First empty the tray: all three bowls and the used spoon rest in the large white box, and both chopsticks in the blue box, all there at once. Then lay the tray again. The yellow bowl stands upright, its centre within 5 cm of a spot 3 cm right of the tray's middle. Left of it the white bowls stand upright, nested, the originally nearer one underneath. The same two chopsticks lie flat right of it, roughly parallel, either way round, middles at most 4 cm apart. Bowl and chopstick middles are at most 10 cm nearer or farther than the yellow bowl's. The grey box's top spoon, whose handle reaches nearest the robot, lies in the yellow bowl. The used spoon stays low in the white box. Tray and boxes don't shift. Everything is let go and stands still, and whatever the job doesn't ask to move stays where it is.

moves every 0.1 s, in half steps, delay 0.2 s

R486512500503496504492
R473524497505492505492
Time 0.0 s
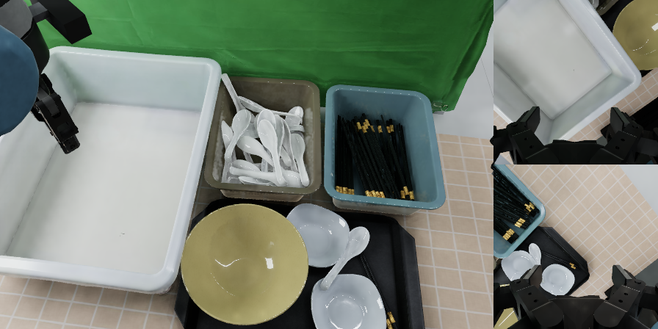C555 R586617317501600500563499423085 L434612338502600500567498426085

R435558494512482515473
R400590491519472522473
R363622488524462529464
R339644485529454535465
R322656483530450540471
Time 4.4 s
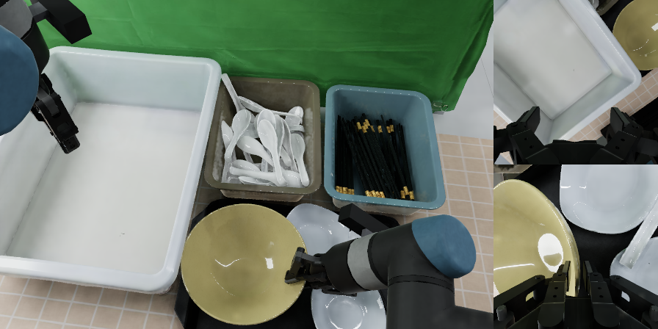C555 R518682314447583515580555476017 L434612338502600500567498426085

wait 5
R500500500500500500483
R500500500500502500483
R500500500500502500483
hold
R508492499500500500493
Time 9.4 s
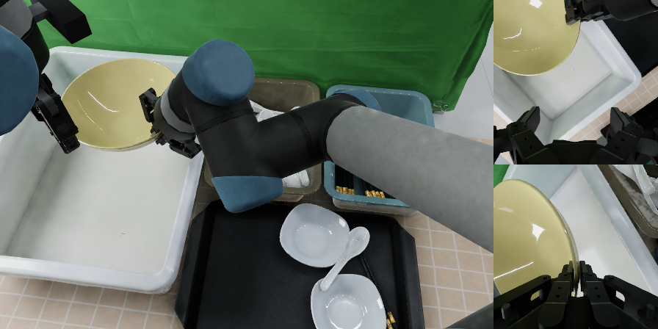C555 R453650368459584537562555443007 L434612338502600500567498426085

R382652582500522500493
R415634560500516500493
R441614540502512500493
R465588523502508500493
R479566513
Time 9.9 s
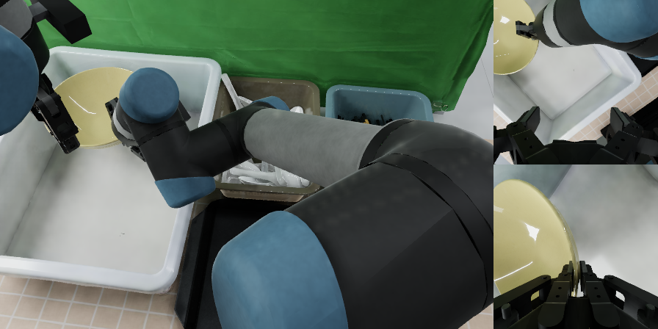C555 R435671381463584541555555437007 L434612338502600500567498426085

R491546505
R494532501
R498520500
R498512498
R498506498500500500518
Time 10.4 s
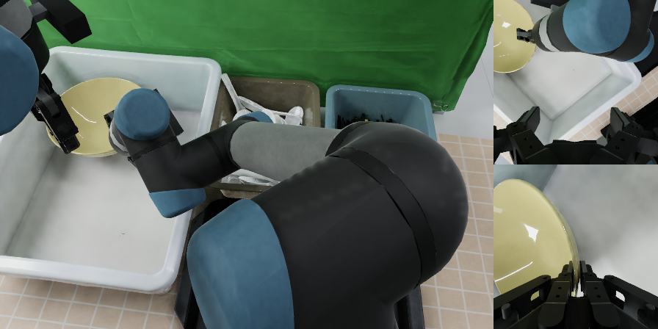C555 R433679383464583542554555436007 L434612338502600500567498426085

R500504498500500500518
R500504498500500500518
R500502498500500500518
R500502498500500500509
R500504498
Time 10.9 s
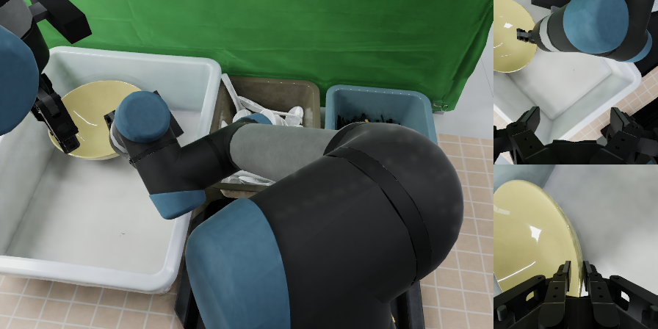C555 R433680383464583542554556437020 L434612338502600500567498426085

R500504498
R502504498
hold
hold
hold
hold
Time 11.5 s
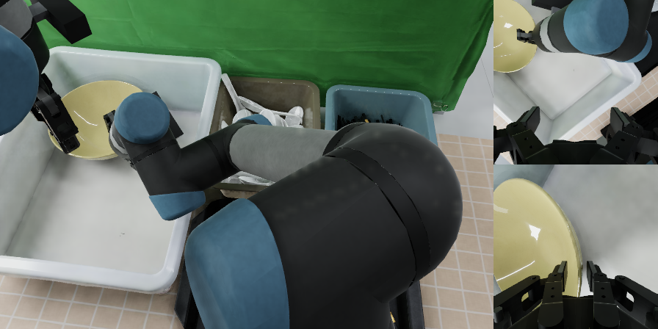C555 R433681383464583542554556436025 L434612338502600500567498426085

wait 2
R507482493
R512468486
R528432468
R542400452498500498500
R575374430493496495500
R603356412489494489500
R637362393482490484500
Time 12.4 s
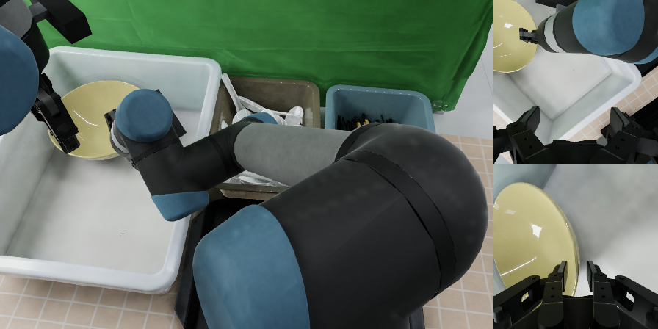C555 R437673378465584542554555436025 L434612338502600500567498426085

R662374380479488479500
R682400369475486477500
R696422363474486473500
R703450360472486473500
R709472359472484471500
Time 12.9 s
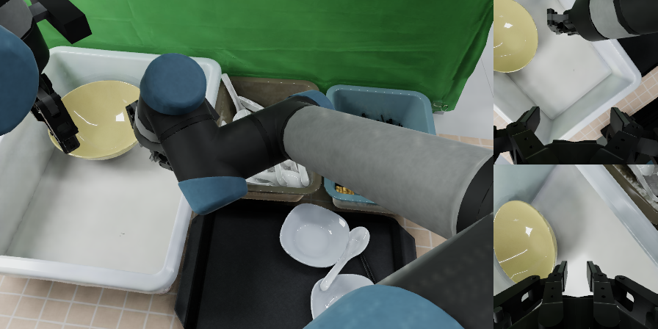C555 R459655362471591531562542434025 L434612338502600500567498426085

R712496361472484471500
R714516363472484473500
R712538367474486473500
R711554369477486475500
R707572374479488477500
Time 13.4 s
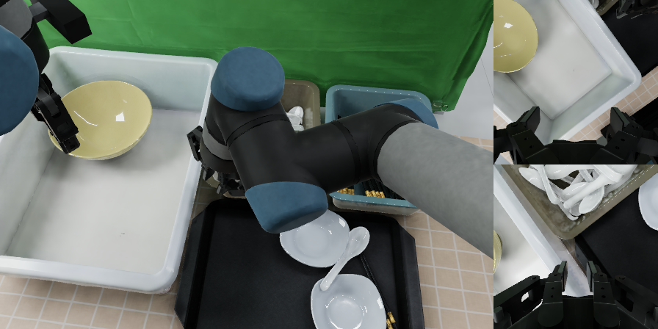C555 R490654342484597515572522435025 L434612338502600500567498426085

R704586376479488477500
R685592389481490480500
R668592399484492482500
R633578420488494485500
R603564438490494489500
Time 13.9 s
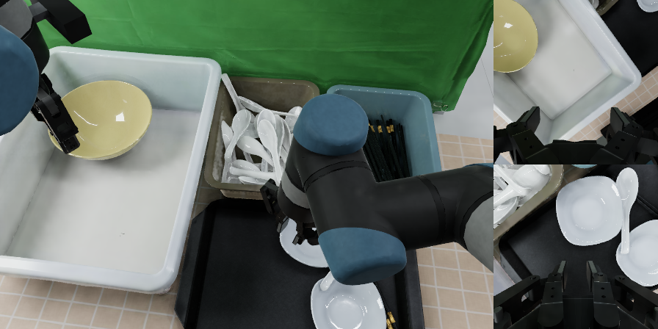C555 R521666324495600504578506438025 L434612338502600500567498426085

R569544459495496493500
R545528474
R526516484
R513508492
R508502497
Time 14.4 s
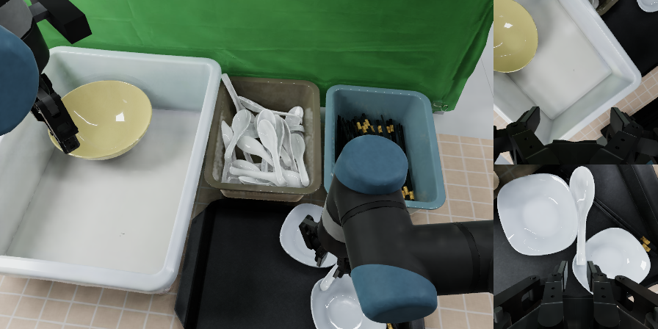C555 R533674316500600500579500439025 L434612338502600500567498426085

hold
hold
hold
hold
hold
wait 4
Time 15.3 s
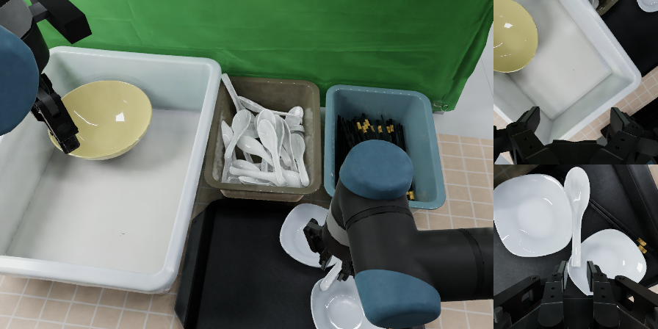C555 R534674316500600500579500439025 L434612338502600500567498426085

R500514500
R500530500
R500544500
R500554500
R500554500
R500550500
R500540498
R500534498
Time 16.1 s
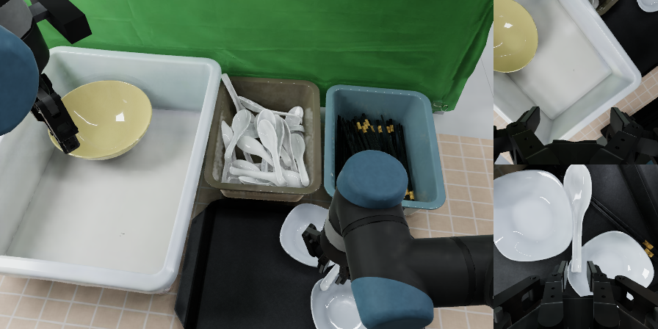C555 R534681316500600500579500439025 L434612338502600500567498426085

R500526498
R500520498
R500514498
R500508500
R500506500498500500475
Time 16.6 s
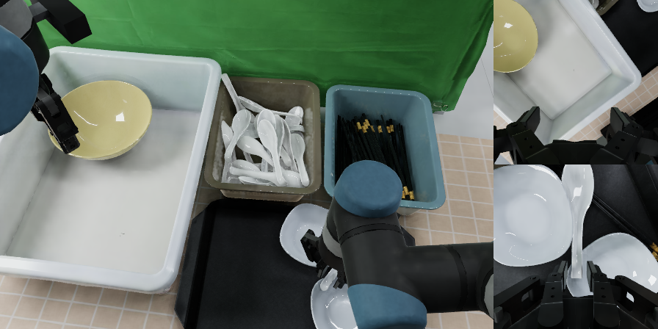C555 R534685316500600500579500439025 L434612338502600500567498426085

R500504500498500500475
R500502500498500500475
hold
R506490499500500500486
R512482498500500500485
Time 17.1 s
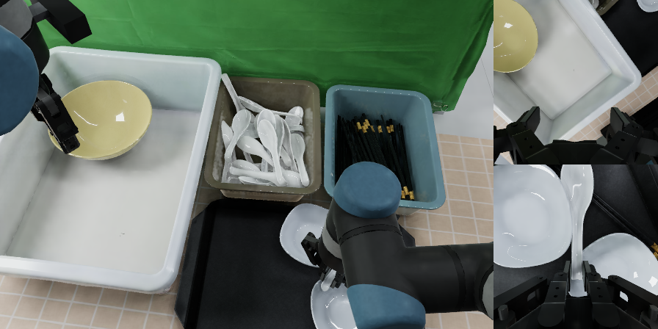C555 R534685316500600499579500439014 L434612338502600500567498426085

R522460497500500500485
R528440496
R526434497
R522434497
R514448498
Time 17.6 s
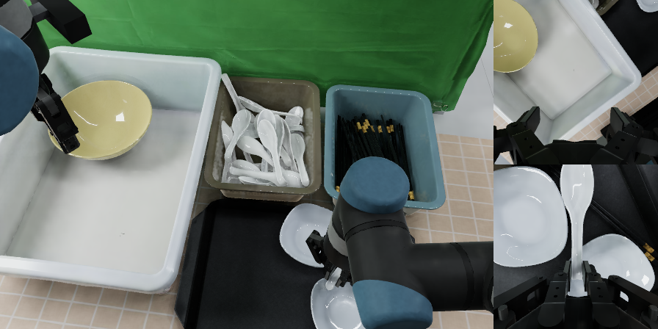C555 R537681315500600499579499439014 L434612338502600500567498426085

R508460501
R504474501
R502484502
R502490502
R500492502
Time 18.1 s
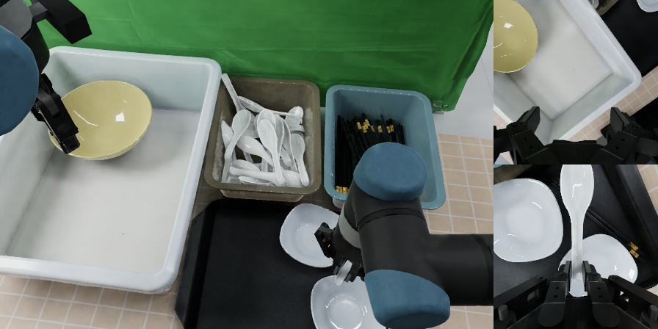C555 R538675315500600499579499439014 L434612338502600500567498426085

R500494502
hold
hold
hold
hold
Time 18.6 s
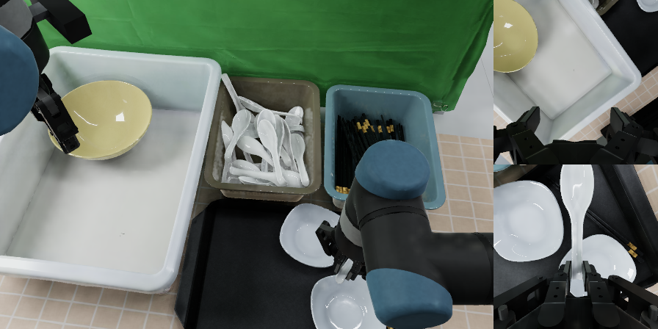C555 R539674315500600499579500439014 L434612338502600500567498426085

hold
R489496491
R476490485500498500490
R437468484500492500490
R403448485500488500490
R365428514500484500490
R338416544500482500490
R327412583500482500490
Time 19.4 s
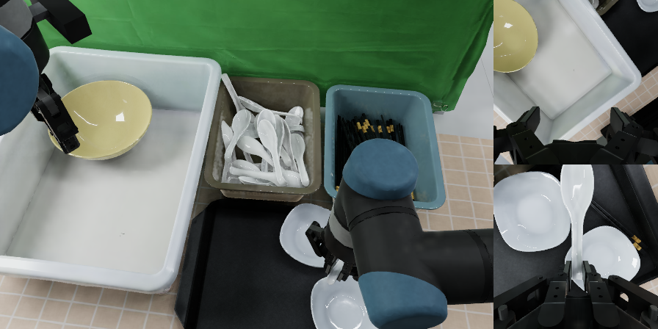C555 R533671314500600500581500441014 L434612338502600500567498426085

R323412612500482500490
R329418640500482500490
R335422655500482500490
R343428670500484500490
R350432679500484500490
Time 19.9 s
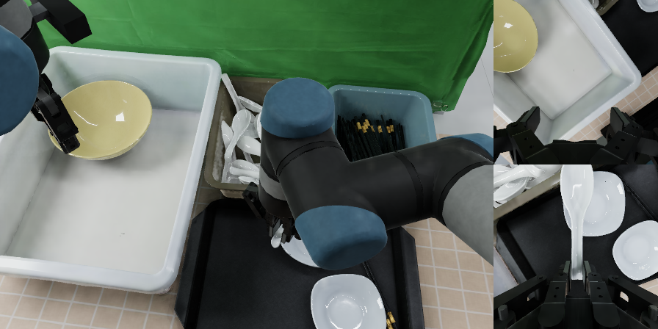C555 R506656329500600500587500450014 L434612338502600500567498426085

R355438685498486500490
R357442688498486500490
R353456689498486500490
R349468689498484500490
R347498673500484500490
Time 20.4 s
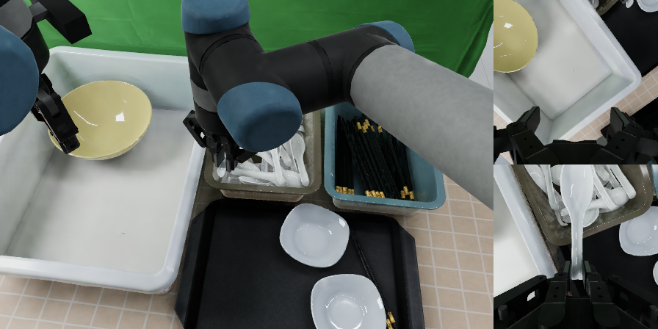C555 R484645357500600500590500457014 L434612338502600500567498426085

R347524657500484500490
R359570611500486500490
R372608571500486498490
R397650516498490498490
R417680471498492498490
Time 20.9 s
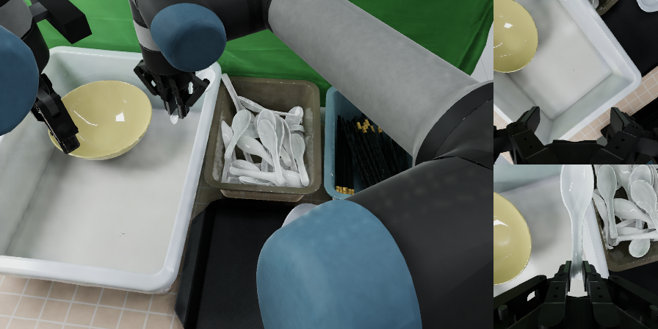C555 R464646379499600500593501463014 L434612338502600500567498426085

R444682441
R464678424
R479652430
R488628443
R495598462
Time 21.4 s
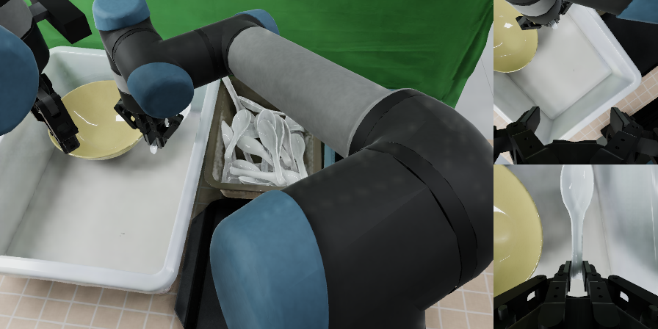C555 R452672375500600500594500467014 L434612338502600500567498426085

R497576476
R500554486
R501540490
R501528492
R499520494
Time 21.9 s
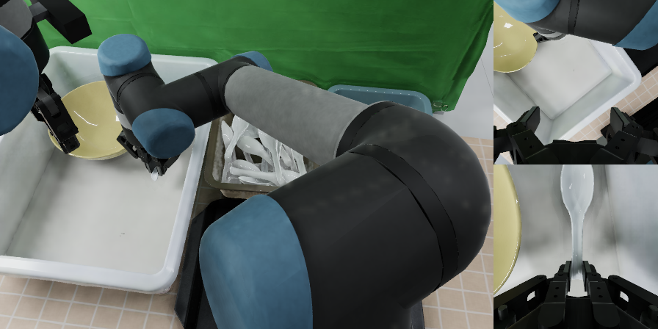C555 R452683371500600500594500467014 L434612338502600500567498426085

R499516494500500500514
R499514494500500500510
R499512494500500500510
R499508496500500500510
R500504498
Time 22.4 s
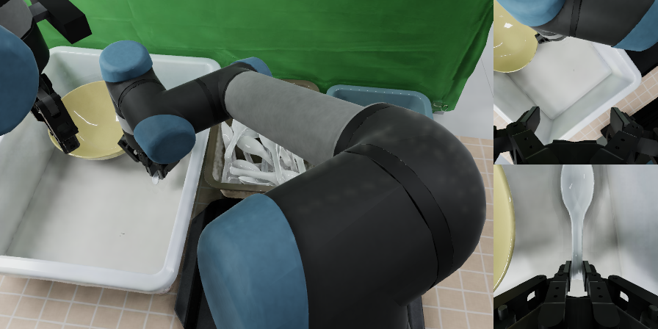C555 R451685371500600500595500467020 L434612338502600500567498426085

hold
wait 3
R500480502
R500464502
R513418504
R523372509
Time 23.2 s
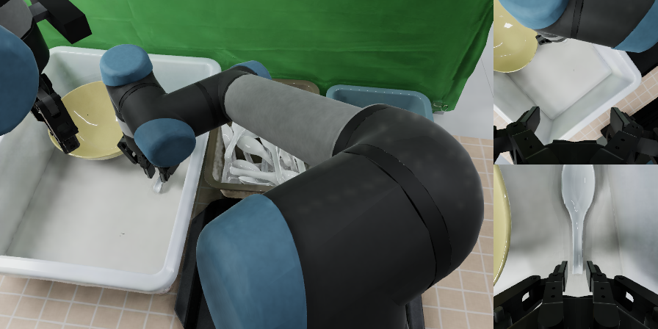C555 R451686370500600500594500467024 L434612338502600500567498426085

R551334503500498498500
R576308498
R609320471499494492500
R634338446498492488500
R656392411498488482500
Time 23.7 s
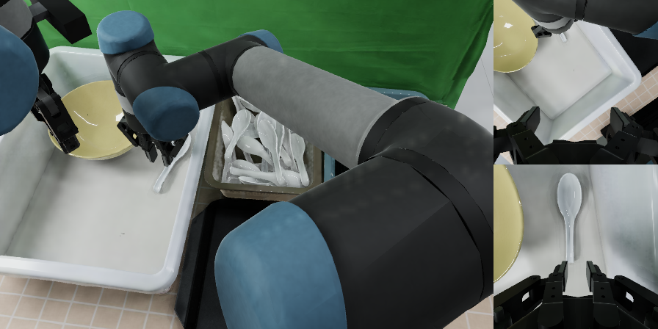C555 R458666370501600499595499468024 L434612338502600500567498426085

R668442383495486478500
R669492361495482474500
R667530347494480471500
R660554338495478464500
R653570331495474458500
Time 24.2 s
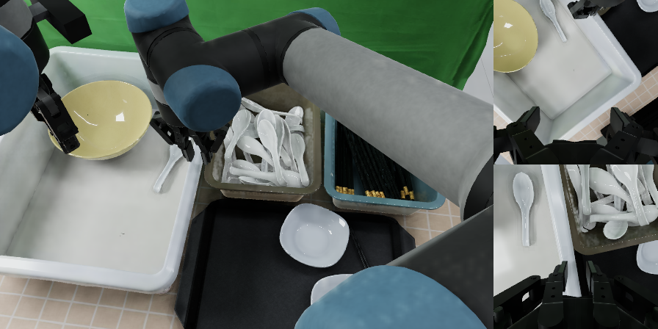C555 R478655357510599497596489474024 L434612338502600500567498426085

R644580326496470452500
R636584323495468448500
R628588320496464442500
R624590320496462438500
R609584334498462440500
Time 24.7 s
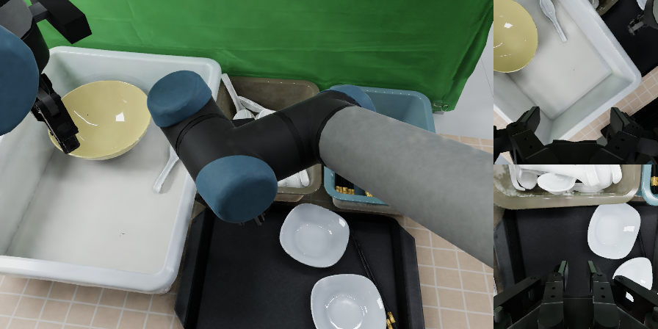C555 R503667329535594497593465489024 L434612338502600500567498426085

R597576348499464444500
R575560379500472456500
R556546408500478466500
R538530438501484476500
R525520460500490484500
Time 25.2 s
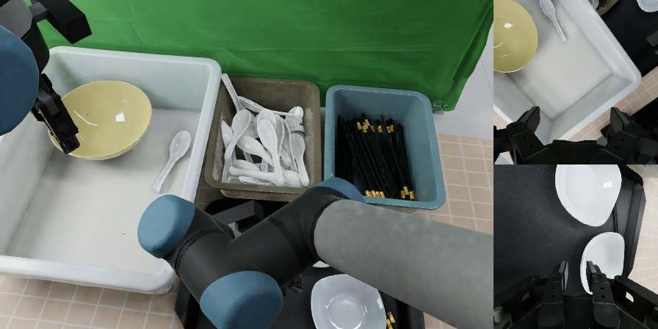C555 R517679306560580504580440505024 L434612338502600500567498426085

R513510476501494490500
R506506487
R503502494
hold
hold
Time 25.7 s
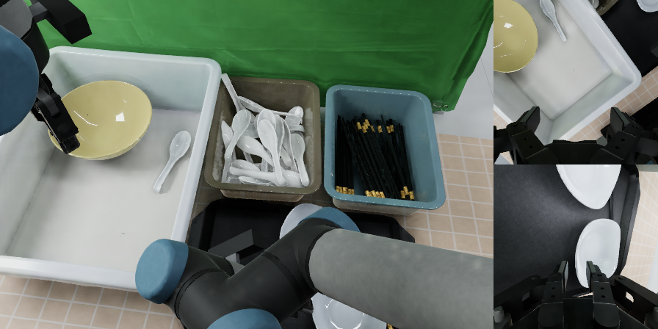C555 R520682301565576507575434508024 L434612338502600500567498426085

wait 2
R512512500
R523526503
R533538504
R541548507
R539544505
R535538505
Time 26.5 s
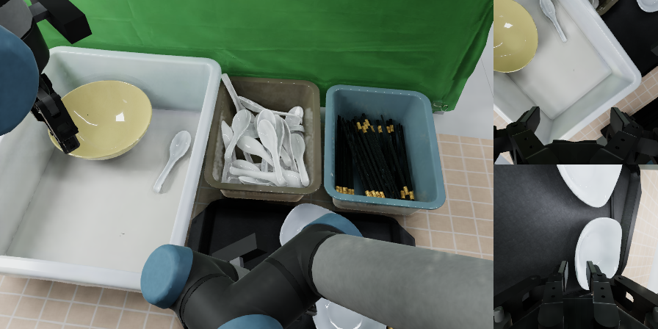C555 R523685301566575507575434508024 L434612338502600500567498426085

R525528505
R519520504
R510514503500500502476
R506508503500500502476
R504504503500500502476
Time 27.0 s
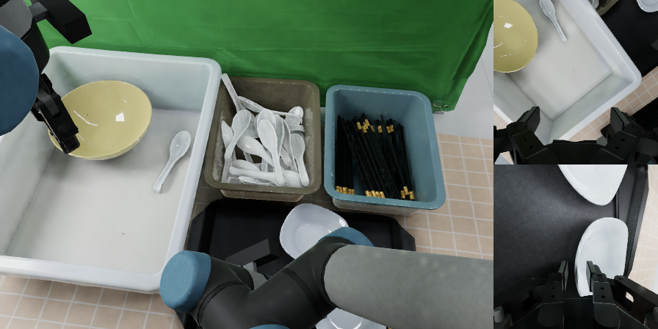C555 R527690301566575507575434508024 L434612338502600500567498426085

hold
R502502502500500500489
R500496500500500500493
R500496500500500500493
R500496500500500500493
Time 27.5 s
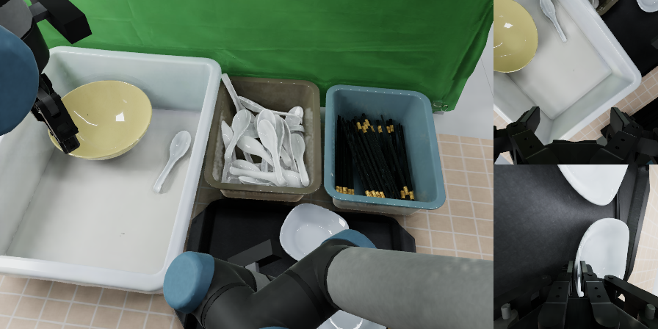C555 R528690301565575507575434508007 L434612338502600500567498426085

R498496500
R498496502
hold
hold
hold
hold
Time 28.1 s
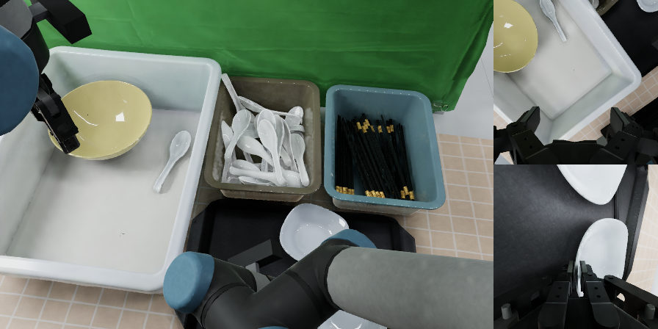C555 R528689301566575507575434509007 L434612338502600500567498426085

R498490502
R500480500500500498493
R500460500499500496493
R502440500499500492493
R502438500501500492493
R502440500501500492493
R502454500501500494493
R500466500
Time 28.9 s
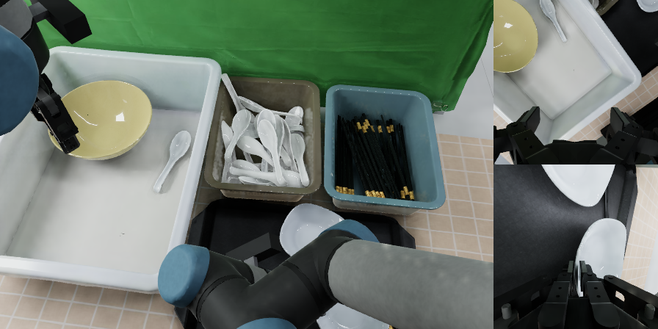C555 R527682302567574507573432508006 L434612338502600500567498426085

R500478500
R500488500
R500494500
hold
hold
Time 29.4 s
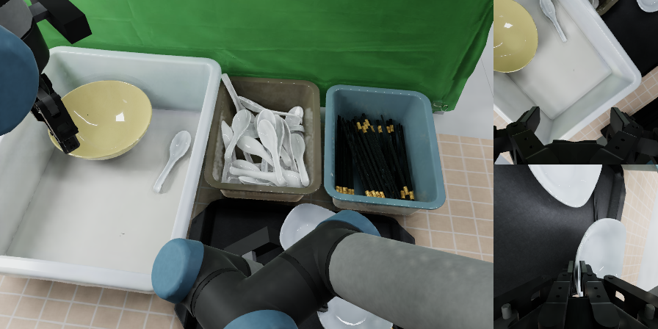C555 R527678301568573507572431508006 L434612338502600500567498426085

hold
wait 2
R493488505500510498493
R485474510500518498493
R461440525500546500493
R437412541500572500493
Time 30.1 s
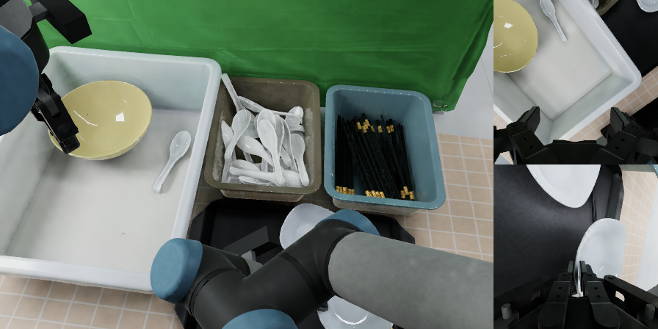C555 R527677302569572507572431507006 L434612338502600500567498426085

R401386561500602500493
R373370577498626500493
R347372591498642498493
R328378603498652498493
R313396611498656498493
